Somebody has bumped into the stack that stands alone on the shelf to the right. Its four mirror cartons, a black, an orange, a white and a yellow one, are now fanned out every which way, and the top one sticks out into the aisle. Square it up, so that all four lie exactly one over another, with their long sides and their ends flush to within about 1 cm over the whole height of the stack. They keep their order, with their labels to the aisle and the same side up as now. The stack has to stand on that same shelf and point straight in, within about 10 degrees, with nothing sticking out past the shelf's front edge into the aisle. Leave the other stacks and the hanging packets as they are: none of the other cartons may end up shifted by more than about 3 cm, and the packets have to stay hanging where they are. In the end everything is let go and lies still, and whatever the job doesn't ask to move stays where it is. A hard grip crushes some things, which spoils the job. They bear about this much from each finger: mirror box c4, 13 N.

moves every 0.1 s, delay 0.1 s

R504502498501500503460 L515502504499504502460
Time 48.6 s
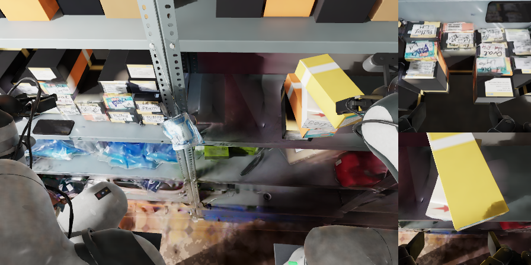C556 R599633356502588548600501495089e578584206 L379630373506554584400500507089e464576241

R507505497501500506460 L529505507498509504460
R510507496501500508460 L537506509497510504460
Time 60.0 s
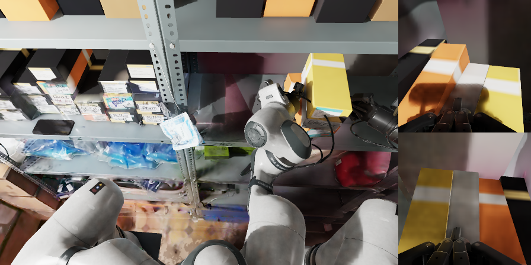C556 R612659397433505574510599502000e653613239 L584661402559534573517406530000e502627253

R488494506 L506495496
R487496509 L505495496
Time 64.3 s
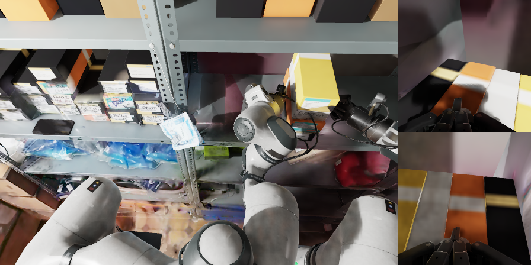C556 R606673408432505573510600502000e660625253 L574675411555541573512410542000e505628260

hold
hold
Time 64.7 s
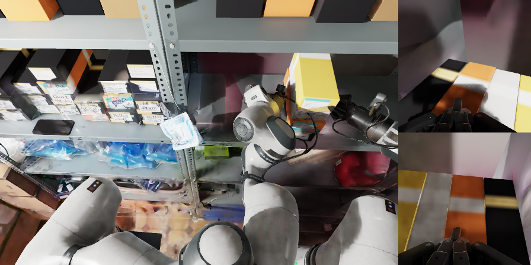C556 R606674408432505573510599502000e660625253 L575675411555541572512410542000e504628260

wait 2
R510498493500500500540 L487498497500500500540
R521496486500500500540 L475496493500500500540
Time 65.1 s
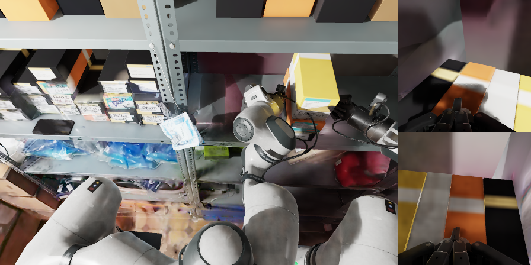C556 R607674408432505573510599502003e659624252 L573675411555541573512410542004e504627258

R521494474500500500540 L474496481499500500540
R512495468500500500540 L483496472499501500540
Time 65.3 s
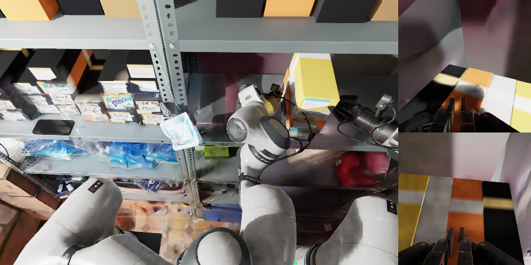C556 R613672403432505573510599502021e658621248 L567674408555541573512410542023e503626254

R501498469500500500540 L490497470500501500540
R500498475500500500540 L489498476500500500540e490503475
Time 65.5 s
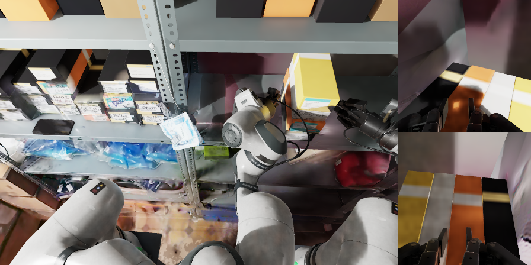C556 R613672397432505573510599502040e656619242 L565673402556541572512410542043e500625249

R500497480500500500540 L492500482500500500540e492505480
R500498489500500500540 L496500490500500500537
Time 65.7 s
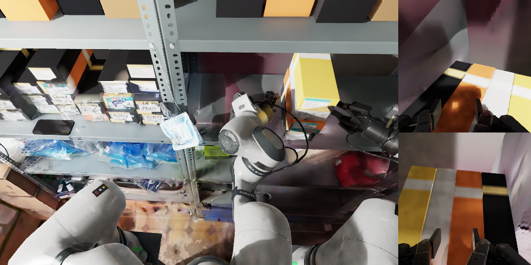C556 R613672392432505573510600502058e654618238 L563672398555541573512410541062e499625244

R500498490500500500531 L496501492499500500527
R500498491500500500522 L497499493499500500518
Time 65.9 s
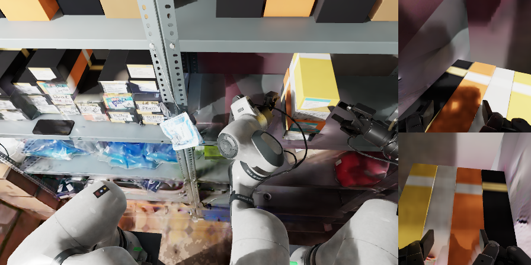C556 R613672391432505573510600502072e653617236 L562673396555541573512410541077e498626242

R500498488500500500512 L497499490499500500508
R500498489 L497500490e495504489
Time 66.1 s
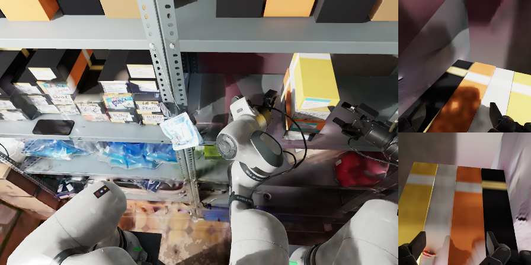C556 R614672389432505573510600502089e652617234 L562672394556541572511410542090e497625241

R500498492 L496501492e496506491
R499499493 L497501494
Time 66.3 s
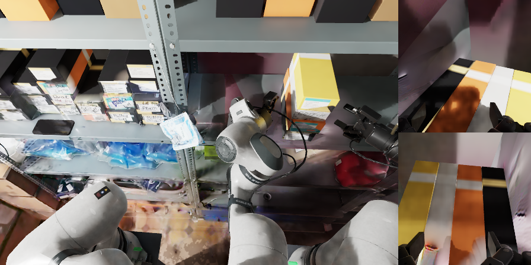C556 R614671387432505573509600502089e651616233 L561672393555541573512410542090e496626239

R500498492 L498501493
R500498492 L498500494
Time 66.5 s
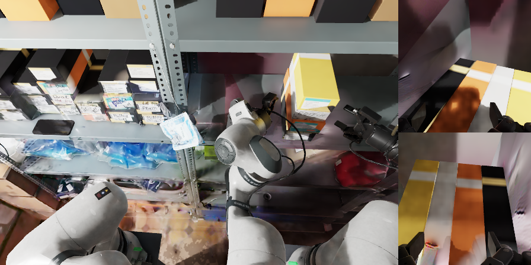C556 R614672386432505573509600502089e650616232 L561672392556541572512410542090e495627238

R500498495 L498501496
hold
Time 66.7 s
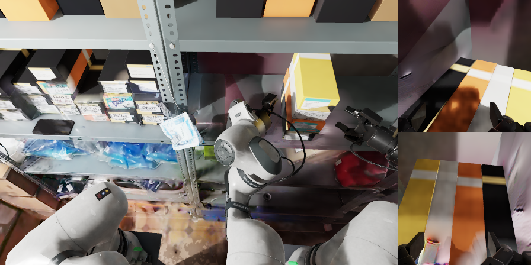C556 R614671384432505573509600502089e650615231 L560672391556541572512410542090e495626237

hold
hold
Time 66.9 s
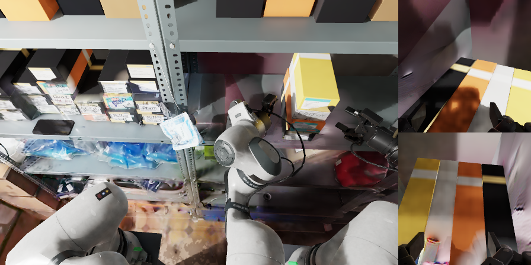C556 R614671384432505573509600502089e650615231 L560672391556541572512410542090e495626237

hold
hold
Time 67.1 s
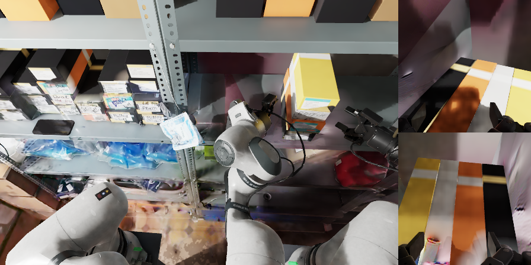C556 R614671384432505573509600502089e650615231 L560672391556541572512410542090e495626237

hold
hold
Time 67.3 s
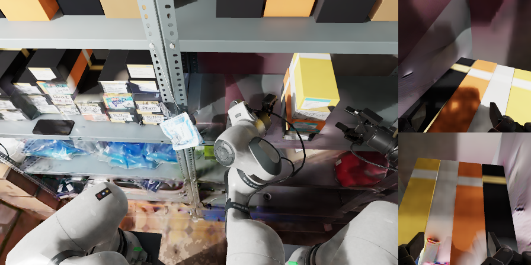C556 R614671385432505573510600502089e650615231 L560672391555541572512410542090e495626237

hold
hold
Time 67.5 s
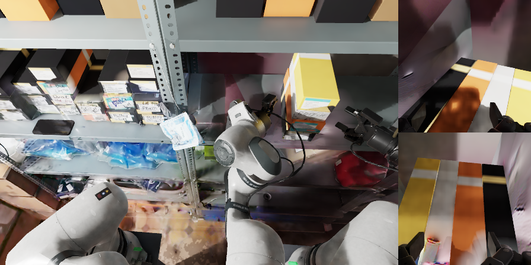C556 R614671385432505573510600502089e650615231 L560672391555541572512410542090e495626237

hold
hold
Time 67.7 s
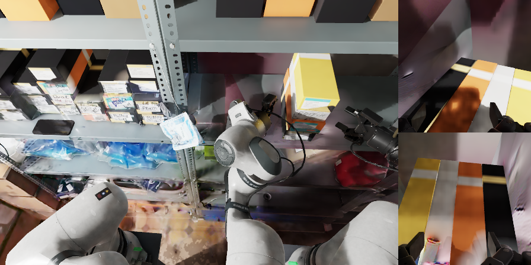C556 R614671384432505573510600502089e650615231 L560672391555541572512410542090e495626237

hold
hold
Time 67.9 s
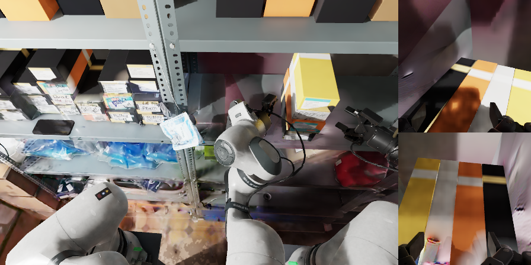C556 R614671384432505573510600502089e650615231 L560672391555541572512410542090e495626237

hold
hold
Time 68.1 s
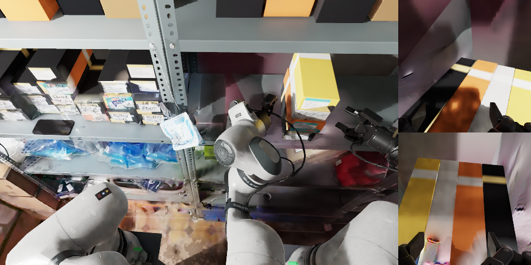C556 R614671384432505573510600502089e650615231 L560672391555541572512410542090e495626237

hold
hold
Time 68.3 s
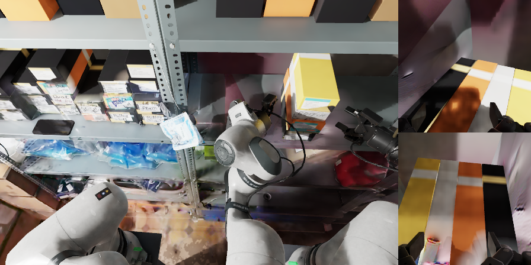C556 R614671384432505573510600502089e650615231 L560672391555541572512410542090e495626237

hold
hold
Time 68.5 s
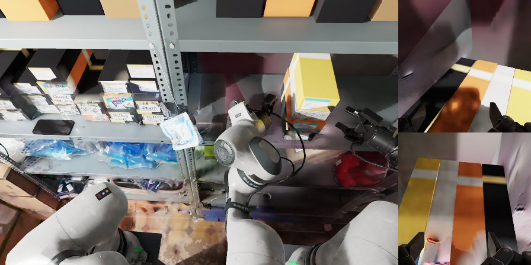C556 R614671384432505573510600502089e650615231 L560672391555541572512410542090e495626237

done
